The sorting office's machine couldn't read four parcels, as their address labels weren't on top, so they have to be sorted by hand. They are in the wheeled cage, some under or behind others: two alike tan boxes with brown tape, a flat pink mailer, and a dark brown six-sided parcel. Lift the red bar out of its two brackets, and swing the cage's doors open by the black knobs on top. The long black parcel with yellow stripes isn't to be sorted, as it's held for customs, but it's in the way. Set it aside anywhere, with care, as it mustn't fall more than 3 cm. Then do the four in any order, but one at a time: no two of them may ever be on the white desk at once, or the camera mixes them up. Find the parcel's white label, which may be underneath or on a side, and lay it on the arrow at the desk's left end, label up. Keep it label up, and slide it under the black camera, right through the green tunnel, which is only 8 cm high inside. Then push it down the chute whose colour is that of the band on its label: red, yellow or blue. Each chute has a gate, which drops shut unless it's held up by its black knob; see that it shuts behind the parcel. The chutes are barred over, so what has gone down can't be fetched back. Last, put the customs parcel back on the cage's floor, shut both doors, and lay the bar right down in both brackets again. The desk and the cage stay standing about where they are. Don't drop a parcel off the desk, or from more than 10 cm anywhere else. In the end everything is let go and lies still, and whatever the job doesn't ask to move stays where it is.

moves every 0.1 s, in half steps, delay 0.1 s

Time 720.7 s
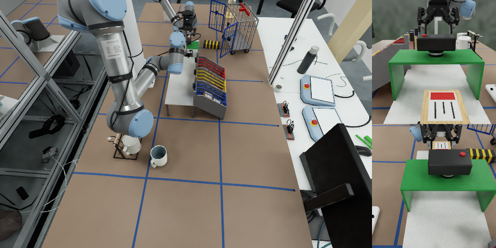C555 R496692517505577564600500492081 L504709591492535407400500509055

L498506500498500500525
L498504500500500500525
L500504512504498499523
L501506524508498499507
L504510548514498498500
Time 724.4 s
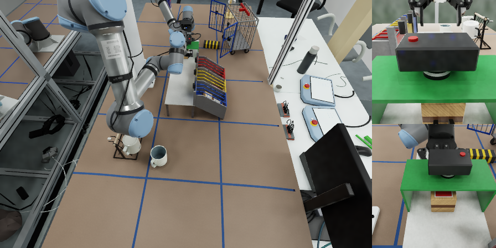C555 R496692517505577564600500492081 L501712560493549413400500508016

L495502464
L497502480
L498502488
L499504494
L499504496
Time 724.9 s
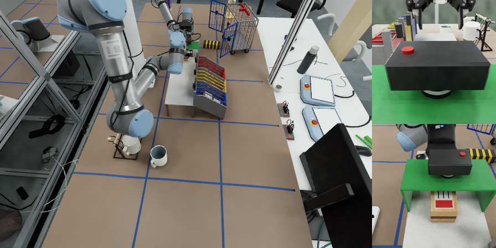C555 R496692517505577564600500492081 L500712556493549413400500508016

hold
hold
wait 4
R502510514 L500494516
R504520528504500499500 L502492532
R508544561508500499500 L503486556
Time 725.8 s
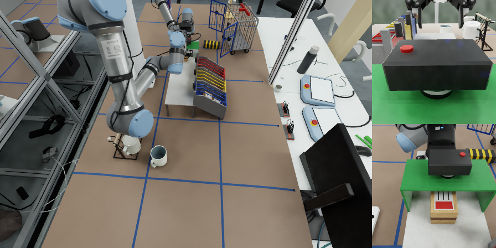C555 R496693518505577564600500492081 L500713556493549413400500508016

R512566591512500498500 L508480576
R512578611514500498500 L509474588
R513584619514500498500 L510470595
R510580614512500500500 L513450589504502499500
R509576602508500501500 L518430580508504499500
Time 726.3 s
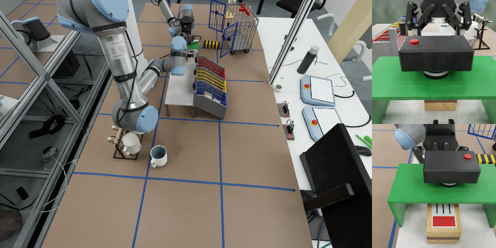C555 R498703532506572569600500492081 L501709568493549413400500508016

R507562584 L524406559512504498500
R504552566 L527388541516506498500
R502534544502500500460 L532376526520506497500
R499522526500500500460 L533368518520508497500
R498512514500500500460 L533364508522508497500
